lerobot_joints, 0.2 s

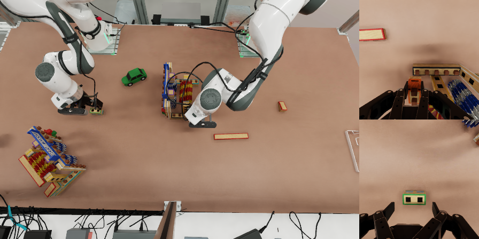R joints 4 14 3 -139 -2 153 9, 487 -459 70, 0 0 -100, -2 -100 0, 87. L joints -23 40 -15 -88 1 115 -36, 508 123 99, -24 0 -97, -1 -100 0, 32. Camera 839 24 935, -32 0 -95, -1 100 0
{"right_j1.pos": 4.4, "right_j2.pos": 14.0, "right_j3.pos": 3.1, "right_j4.pos": -138.7, "right_j5.pos": -1.7, "right_j6.pos": 152.9, "right_j7.pos": 9.3, "right_grip.pos": 99, "left_j1.pos": -22.6, "left_j2.pos": 40.4, "left_j3.pos": -15.2, "left_j4.pos": -88.3, "left_j5.pos": 1.0, "left_j6.pos": 115.0, "left_j7.pos": -36.4, "left_grip.pos": 36}

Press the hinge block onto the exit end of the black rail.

{"right_j1.pos": 4.4, "right_j2.pos": 14.0, "right_j3.pos": 3.1, "right_j4.pos": -138.7, "right_j5.pos": -1.7, "right_j6.pos": 152.9, "right_j7.pos": 9.3, "right_grip.pos": 100, "left_j1.pos": -22.9, "left_j2.pos": 44.2, "left_j3.pos": -14.9, "left_j4.pos": -84.2, "left_j5.pos": 1.1, "left_j6.pos": 113.5, "left_j7.pos": -36.6, "left_grip.pos": 0}
